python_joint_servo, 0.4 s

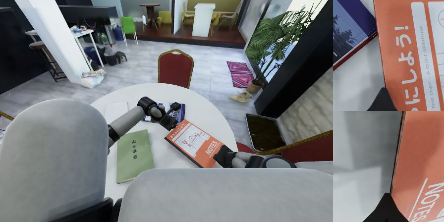R joints -44 83 -105 -138 -70 29 -34, 275 -176 54, 39 8 -92, 59 74 32, 0. L joints -17 36 -37 -118 38 66 -12, 455 21 55, 17 -52 -84, -75 -62 23, 0. Torso joints 580. Base. Camera 64 60 590, 69 0 -72, 0 -100 0
right.servo_j([-0.773, 1.457, -1.825, -2.402, -1.214, 0.503, -0.597])
right.gripper.move(0.000)
left.servo_j([-0.296, 0.629, -0.640, -2.051, 0.659, 1.157, -0.213])
left.gripper.move(0.000)
torso.move(0.580)
base.move(0.000, 0.000, 0.000)

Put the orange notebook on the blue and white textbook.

right.servo_j([-0.893, 1.287, -1.726, -2.265, -1.065, 0.351, -0.622])
left.servo_j([-0.296, 0.636, -0.539, -1.982, 0.691, 1.151, -0.215])
